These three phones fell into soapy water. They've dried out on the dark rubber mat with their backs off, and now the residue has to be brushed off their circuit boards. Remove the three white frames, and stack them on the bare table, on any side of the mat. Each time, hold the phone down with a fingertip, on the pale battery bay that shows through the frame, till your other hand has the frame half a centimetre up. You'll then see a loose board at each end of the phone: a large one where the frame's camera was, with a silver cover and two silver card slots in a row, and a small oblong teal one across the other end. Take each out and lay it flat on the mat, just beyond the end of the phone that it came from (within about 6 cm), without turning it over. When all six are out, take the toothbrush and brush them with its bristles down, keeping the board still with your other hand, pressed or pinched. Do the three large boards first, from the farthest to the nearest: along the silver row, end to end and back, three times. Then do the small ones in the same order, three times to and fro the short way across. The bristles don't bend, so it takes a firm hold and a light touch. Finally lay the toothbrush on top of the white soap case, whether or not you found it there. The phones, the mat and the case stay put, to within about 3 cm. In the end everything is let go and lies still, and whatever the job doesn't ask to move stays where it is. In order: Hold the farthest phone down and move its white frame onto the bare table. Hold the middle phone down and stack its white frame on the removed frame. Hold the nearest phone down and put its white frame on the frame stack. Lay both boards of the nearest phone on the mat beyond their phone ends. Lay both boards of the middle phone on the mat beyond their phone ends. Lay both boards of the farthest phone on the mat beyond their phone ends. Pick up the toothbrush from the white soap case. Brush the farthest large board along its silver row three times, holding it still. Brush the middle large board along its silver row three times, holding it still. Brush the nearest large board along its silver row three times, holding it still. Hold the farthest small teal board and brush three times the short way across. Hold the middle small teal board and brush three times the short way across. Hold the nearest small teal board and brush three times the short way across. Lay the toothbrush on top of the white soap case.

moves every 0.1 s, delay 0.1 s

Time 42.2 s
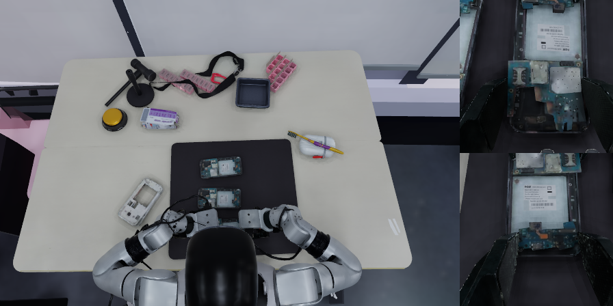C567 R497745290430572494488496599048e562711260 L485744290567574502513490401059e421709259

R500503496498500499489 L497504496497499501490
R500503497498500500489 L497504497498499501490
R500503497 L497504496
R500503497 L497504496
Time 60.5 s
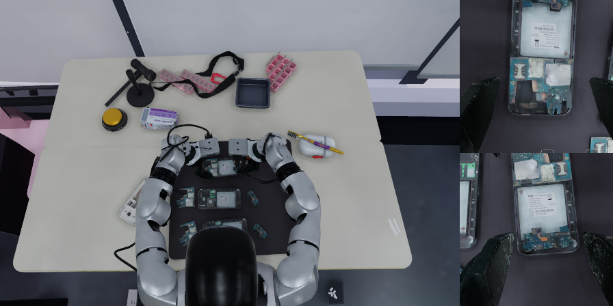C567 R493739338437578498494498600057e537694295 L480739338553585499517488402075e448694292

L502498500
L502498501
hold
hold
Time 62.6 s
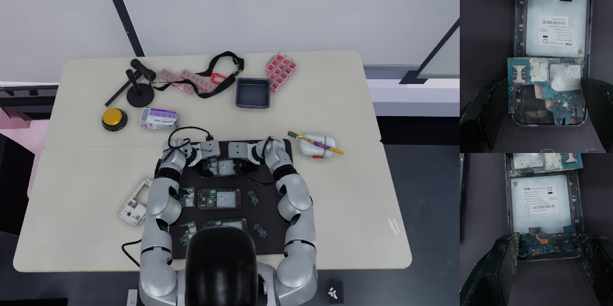C567 R492745339436577498493497600047e533696295 L481744340553585500516490402059e454694293

R503505498499501498490 L499505497499500501490
R503505497499501498490 L498505497499500501490
R503505497 L499505497
R503505497 L498505497
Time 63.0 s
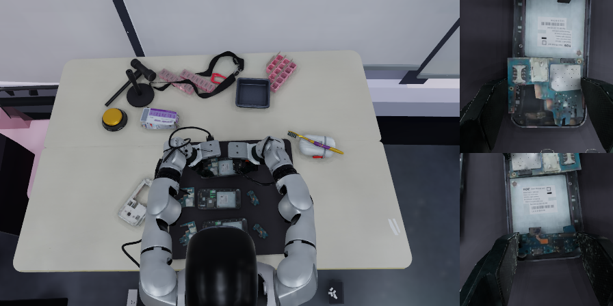C567 R492745339437577499494497600047e533696295 L481744340553585500516490402059e454694293

R503505498 L498505498
R503506497 L498505498
R503503497 L497503497
R503501497 L498500497
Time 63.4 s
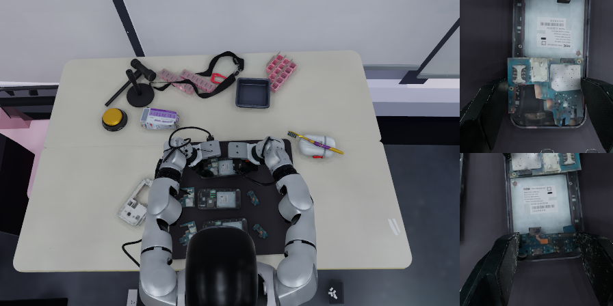C567 R492745339437577499494497600047e533696295 L481744339553585500516490402059e453694293

R503493497 L498492498
R502486497 L499485499
R502486498 L499485498
R498488497 L502487498
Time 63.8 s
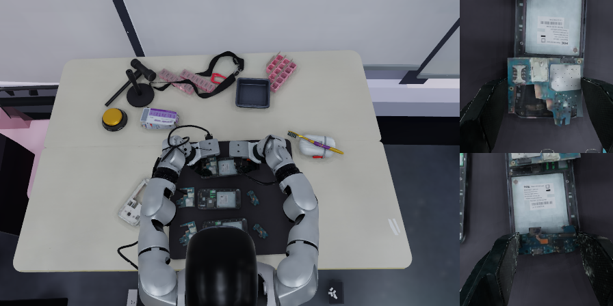C567 R494742339438579499494496600047e536696294 L480741340552585500516490402059e450694292

R498493498 L502493498
R500497499 L501497499
L501498500
hold
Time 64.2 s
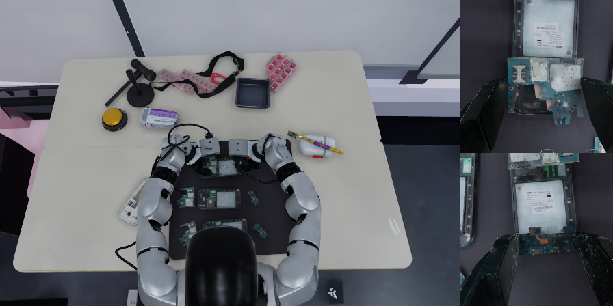C567 R493740339439579499494497600047e537694295 L480739339552585499516490402059e448694292

hold
hold
hold
hold
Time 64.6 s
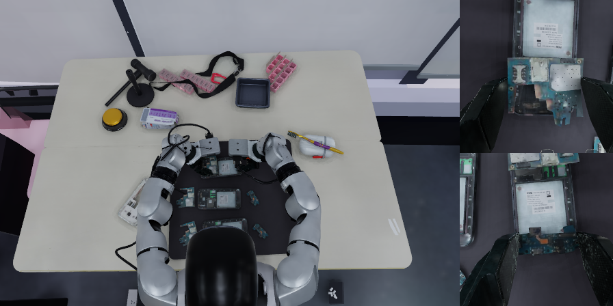C567 R493739339438579499494497600047e537694295 L480739339552585499516490402059e448694292

hold
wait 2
R502501500500505500490 L494500499
R504501501500510501490 L489500498
R507501503500521501490 L477502495500502500490
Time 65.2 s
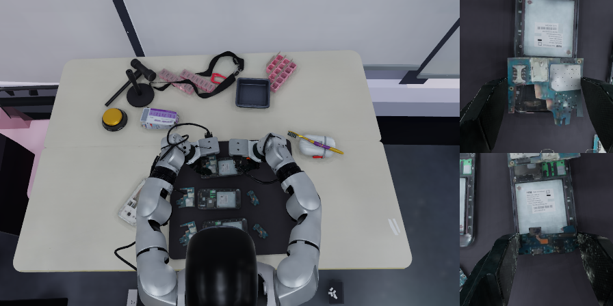C567 R494739339438579499496498600047e537694295 L480739339552585500516490402059e448694292

R509501505501531502490 L469505491499503500490
R512500505501538502490 L466506491499504499490
R513499506502541502490 L469506492499503499490
R515497507502542502490 L480510495
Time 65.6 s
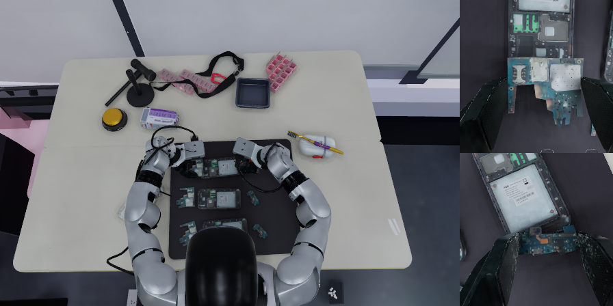C567 R498741342442578523534497594047e544699290 L468739337551586498514490402059e441694290

R517497507502543502490 L487513496
R519496508502544502490 L495514497
R520497507502543502490 L499513498
R521500507501540501490 L500510499
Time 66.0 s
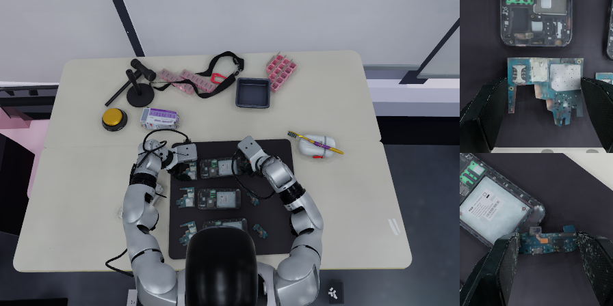C567 R503741345458576550575498566047e541708286 L464742335552585497512489401059e440695289

R522503506500536499490 L499507499
R521507505499528497490 L499504499
R516512502497520497490 L500503499
R513513500497513496490 L501503499
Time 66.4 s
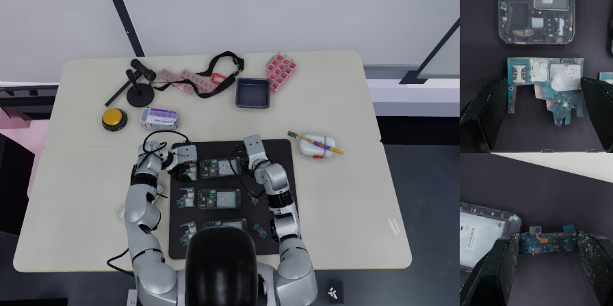C567 R508742348478576561594501533047e529714283 L464744335552585497513489401059e441696289

R507511499497508497490 L500504499
R505505501500504497490 L499504499
R503502501 L499504499
R502500501501501498514 L500503499500501500516
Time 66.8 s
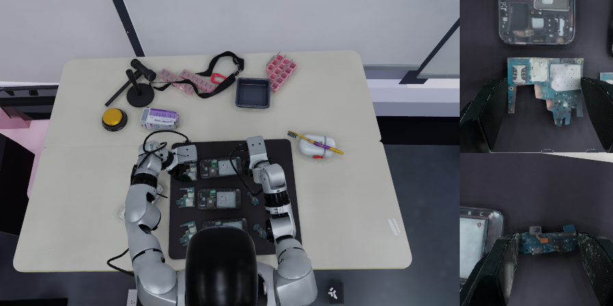C567 R511746348485579560597500524047e527715283 L464744335552585497513489401059e441696289

R501500500501500498511 L501503499500501500516
R501500500501500498507 L501502499500501500512
hold
hold
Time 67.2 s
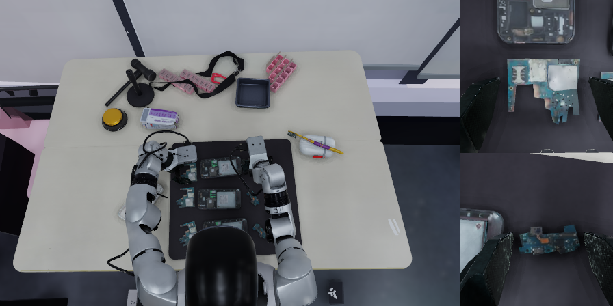C567 R511746348486579560597500524057e526715283 L464744335552585497512489401074e441696289

hold
hold
hold
hold
R499498501502500500500 L500499499
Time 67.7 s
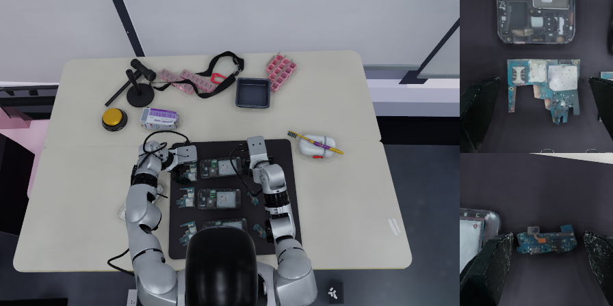C567 R511746348487579560597499523057e527715283 L464744335552585497512489401075e441696289

R500496501 L500496499
R502488501507499501500 L497486498501498497500
R504481500510498501500 L493479496502496495500
R518478498511492496467 L489474491505493487460e457493477
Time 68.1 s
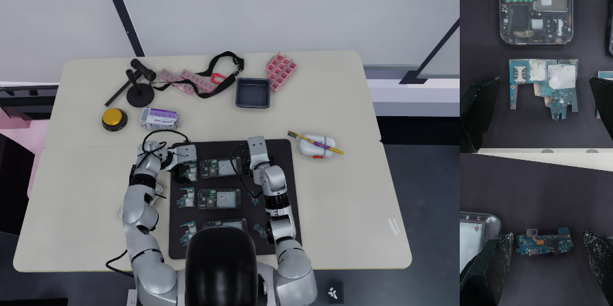C567 R511744348487576563597498523057e527715282 L464743335552585498512490401075e439696289

R531478498509486492467e550493495 L487474488508490482460e453494469
R547482496505479487480e572478494 L490489488506492484460
R548486493501474486500 L501503491504496488460
R552489492500473485500 L504503499503498493470
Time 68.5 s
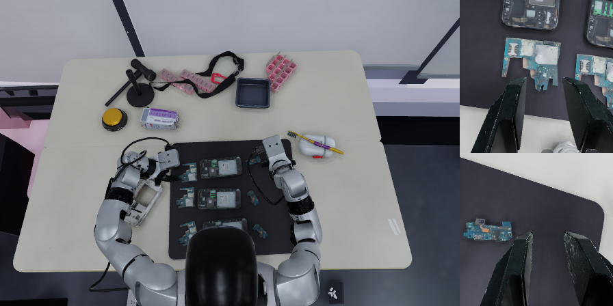C567 R527735348487570570591480537025e546711280 L457736331564576510521495402021e425695279

R552490492500473485500 L500503501502498496488
R553490494500473485500 L499500502
R558488497501474484500 L498500501
R562487498502475483500
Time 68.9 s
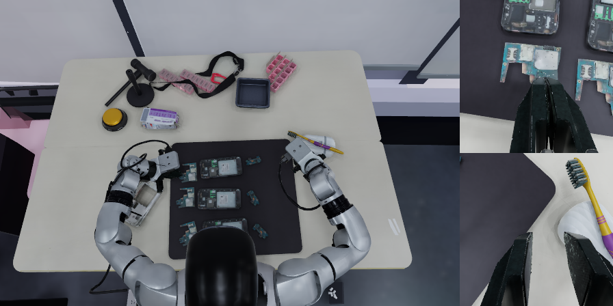C567 R545733345478574564568464564025e565696273 L458737331566574512522497402000e425696278

R567485498503476482500
R558485498503481485500
R548487498503485488500
R530488500503492493500
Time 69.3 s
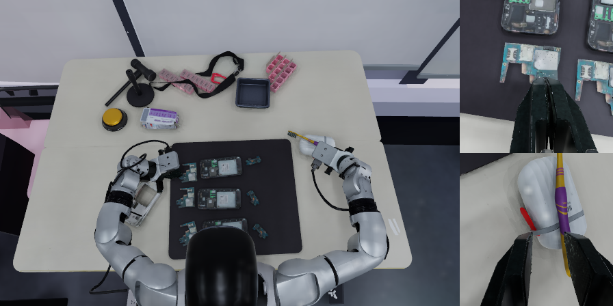C567 R563731344474577559540453579025e569689270 L458737331567573512522496403000e425696278

R519491500502498496500
R509494500
R508493501502502500500
R507492502502503500500
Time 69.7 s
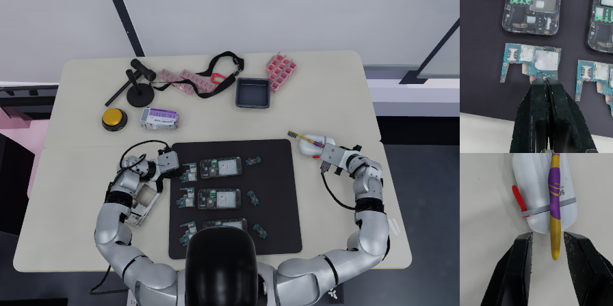C567 R567730343474578558532451581025e569689270 L458737331567573513523496403000e425696277

R508492502502503500500
R508492502502503500500
R508492502502503500500
R508493501502503500500
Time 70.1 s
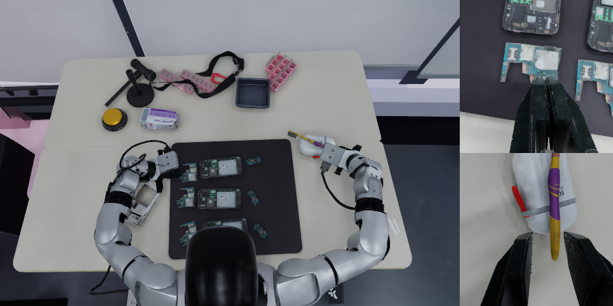C567 R567730343474578557531451581025e569688270 L457737331567573513523496403000e425696277

R507493501502503501500
R507493502502503501500
R508493502502503500500
R508493501502503500500
R508492501502503500500
R508492502502503500500
R509492501502503500500
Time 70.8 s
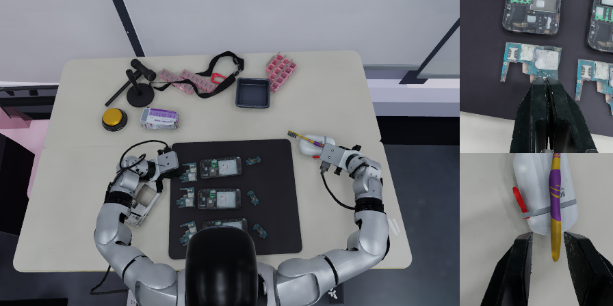C567 R566730343474578557531451581025e569689270 L457737331567573513523496403000e425696277

R509492501502503500500
R508493501502503500500
R509493501502503500500
R509492501502503500500
R509493501502503500500
R508493501502503500500
R509493501502504500500
R508492501502503500500
R509493501502504500500
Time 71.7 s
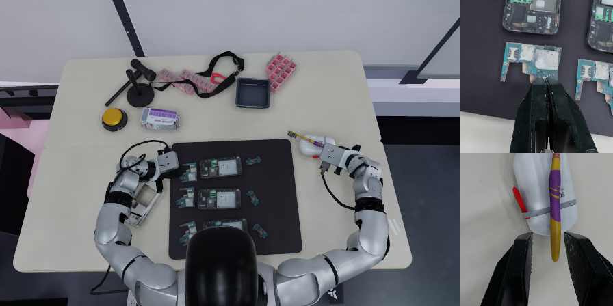C567 R566730343473578557531451581025e569689270 L457737331567573513523496403000e425696277

R509493501502504500500
R510492501502504500500
R510492501502503500500
R510492501502503500500
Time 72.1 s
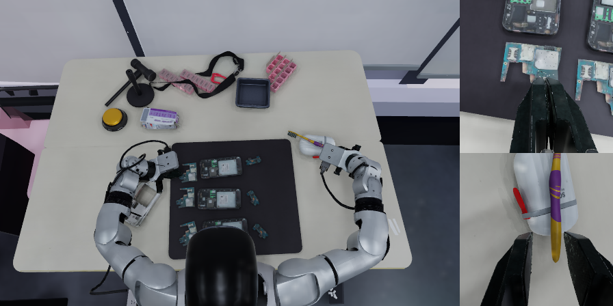C567 R566730343474578557531451581025e569689270 L457737331567573513523496403000e425696277

R509492501502503500500
R508492502503503500500
R508492502503503500500
R509492502503503500500
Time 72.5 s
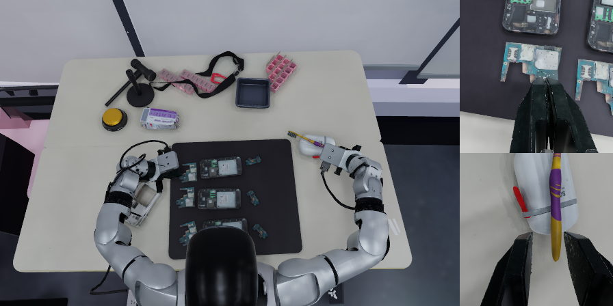C567 R566730343474578557531451581025e569689270 L457737331567573513523496403000e425696277

R509492502502503500500
R509492501502503500500
R509492501502504500500
R507493501502503500500
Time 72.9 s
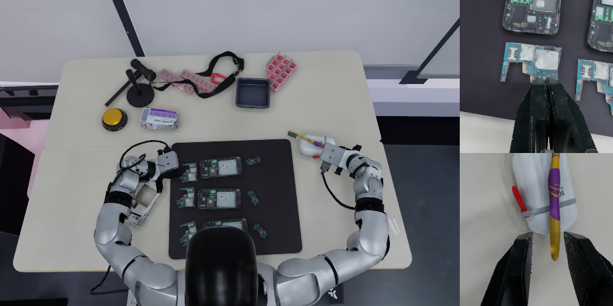C567 R566730343474578557531451581025e569689270 L457737331567573513523496403000e425696277

R508492501502504500500
R510492501502504500500
R510492501502504500500
R510492501502503500500
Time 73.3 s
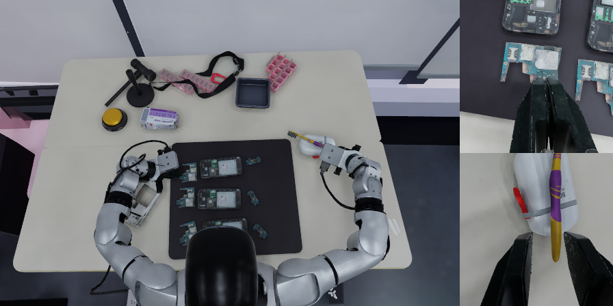C567 R566730343474578557531451581025e569688270 L457737331567573513523496403000e425696277

R509492502502503500500
R509492502502503500500
R508492502503503500500
R508493501502503500500
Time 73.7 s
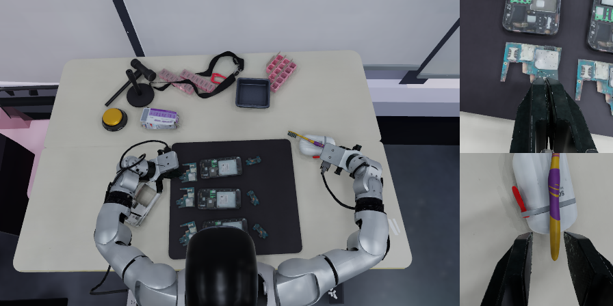C567 R567730343474578557531451581025e569688270 L457737331567573513523496403000e425696277

R508493501502503500500
R508492502503503500500
R508492502503503501500
R510493504503503500505
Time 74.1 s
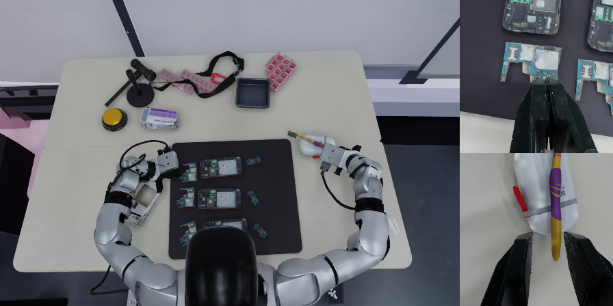C567 R566730343474578557531451581025e569689271 L457737331567573513523496403000e425696277

R512495505502503500505
R515499508502503500500
R517505509502503500500
R518507509501504499500
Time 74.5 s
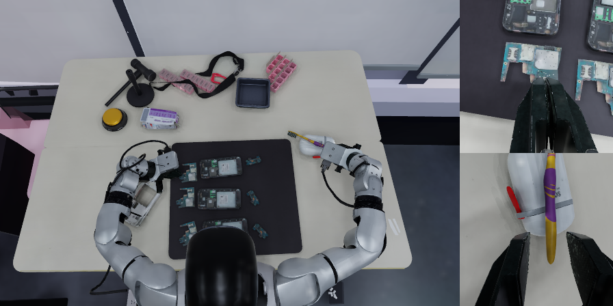C567 R567731346473577558531450581030e567690273 L457737331567573513523496403000e425696277

R518508507501504499500
R514507504500503499500
R513506502501503500500
R511502500501503500500
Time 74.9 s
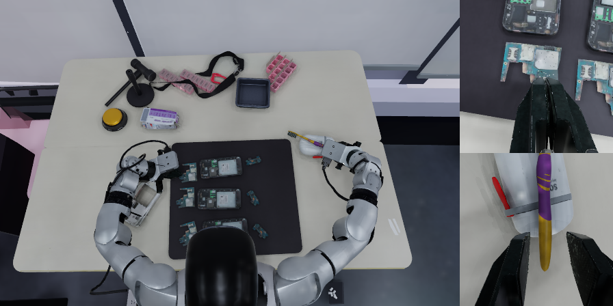C567 R569735349474577558531449581030e563692279 L457737331567573513523496403000e425696277

R510499499501503500500
R509497498501503500500
R507496500501503501500
R506496500501503501500
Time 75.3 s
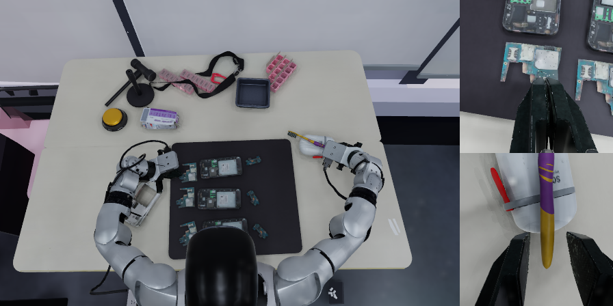C567 R570736349475577558530449581030e562692280 L457737331567573513523496403000e425696277

R508496499501503500500
R507496499
R508496499501503500500
R508496499501504501500
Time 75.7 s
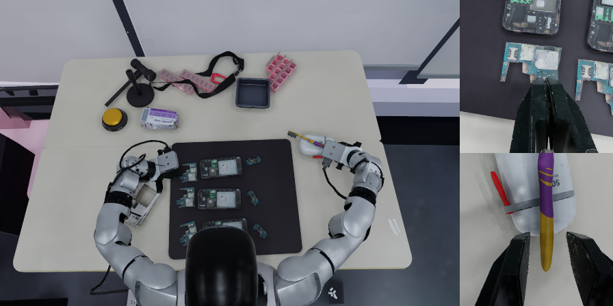C567 R570736349474577558530449581030e561692281 L457737331567573513523496403000e425696277

R508496499501504501500
R508496499501504501500
R508496499501503501500
R508496499501503501500
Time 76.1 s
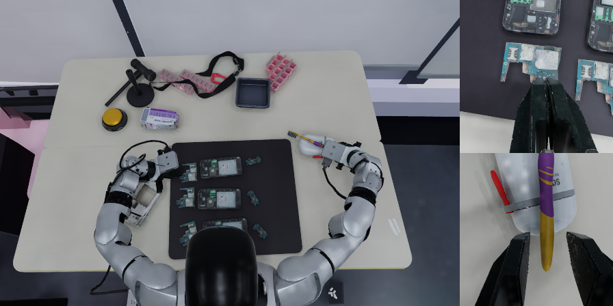C567 R570736349475578558530449581030e561692281 L457737331567573513523496403000e425696277

R506496499501503501500
R503496500
R503496501
R504496501502502501500
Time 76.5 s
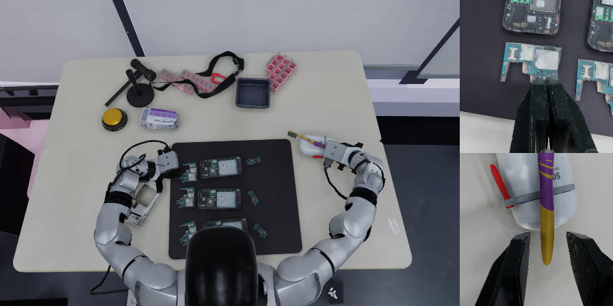C567 R571736349475578558531450581030e562692281 L457737331567573513523496403000e425696277

R504496501
R503496501
R503496501
R503496501
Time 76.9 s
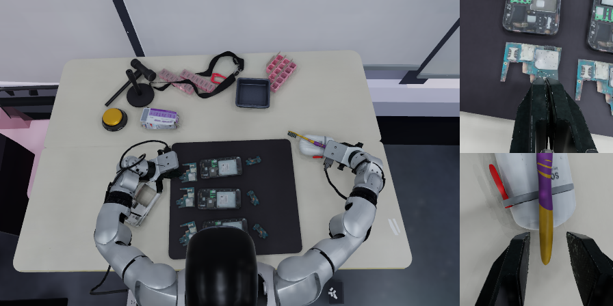C567 R571736349475578558531449581030e562692281 L457737331567573513523496403000e425696277

R503497501
R505497500501503501500
R505497500501503501500
R504497500
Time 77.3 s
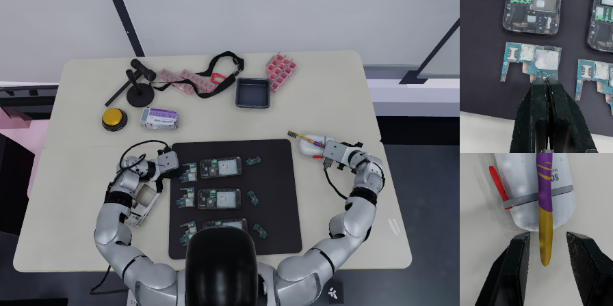C567 R571736349475578558531449581030e562692281 L457737331567573513523496403000e425696277

R504497500
R504496500
R505496501
R504496501
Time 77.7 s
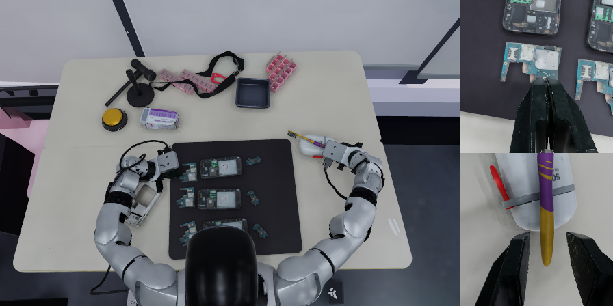C567 R571736349476578558531450581030e562692280 L457737331567573513523496403000e425696277

R504496500502502501470
R503497500502501501470
R503497501502502501483
R503497501501502501486
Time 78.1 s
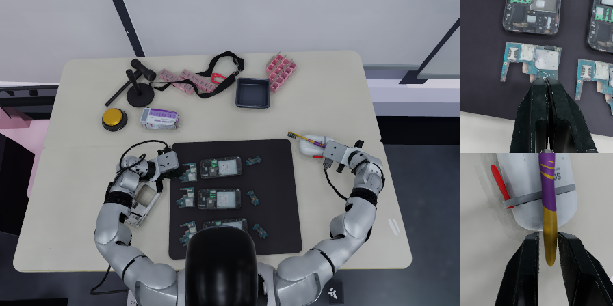C567 R571736348475578558531449581014e562692280 L457737331567573513523496403000e425696277

R503497501501502501486
R504498500501502501486
R503497501
R503496501
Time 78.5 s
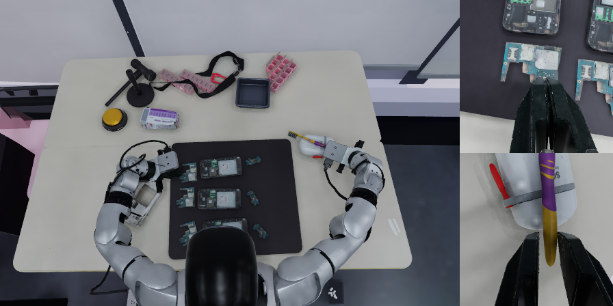C567 R571736349476577558531449580014e562692280 L457737331567573513523496403000e425696277

R503491501
R503487500
R502483501
R502482501501503501490
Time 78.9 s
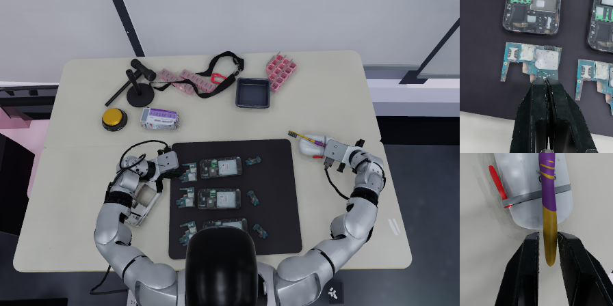C567 R571734348476578558530449581014e562691280 L457737331567573513523496403000e425696277

R502486501502502502490
R503490501502502502490
R503494501502502502490
R503495501
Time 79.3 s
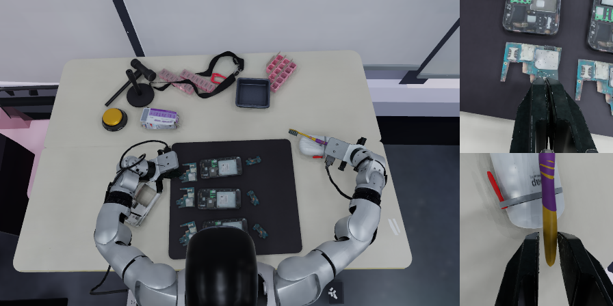C567 R571732348476578558531449581014e564690278 L457737331567573513523496403000e425696277

R503495501
R504495501501502501490
R505494501502503501490
R504495501502502501490
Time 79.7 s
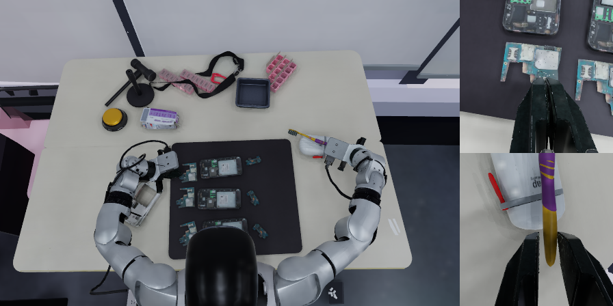C567 R571731348476578558531450581014e564690278 L457737331567573513523496403000e425696277

R504495501
R504495502502502501490
R503495501502502501490
R502495501
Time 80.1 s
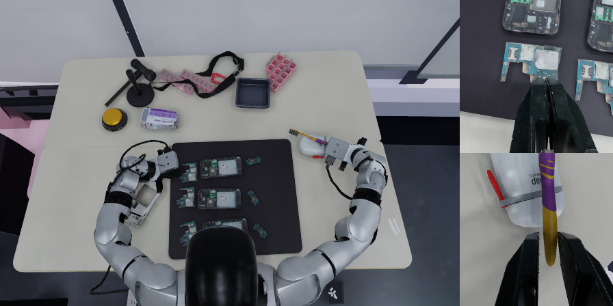C567 R571731348476578558531449581014e564690278 L457737331567573513523496403000e425696277

R502495502
R504494502502503502490
R505495502502503502490
R504495502502502502490
